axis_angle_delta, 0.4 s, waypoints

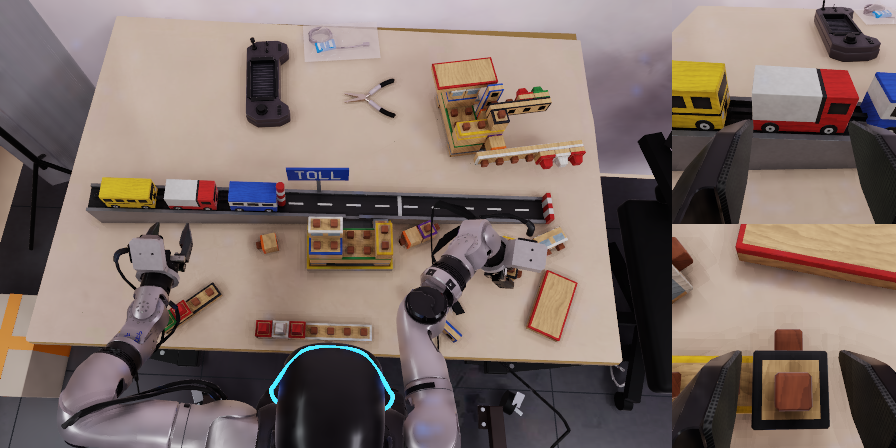R 313 -339 36, -14 -62 -77, -98 21 1, 51. L 331 308 144, 97 2 -26, 2 -100 0, 51. Camera 49 -6 985, 34 2 -94, 6 -100 0

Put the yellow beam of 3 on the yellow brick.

right position: -0.3 -3.4 2.3; rotation: -0.77 -0.60 0.20 8.7; gripper: 5.1
left position: 0.0 0.0 0.0; gripper: 5.1
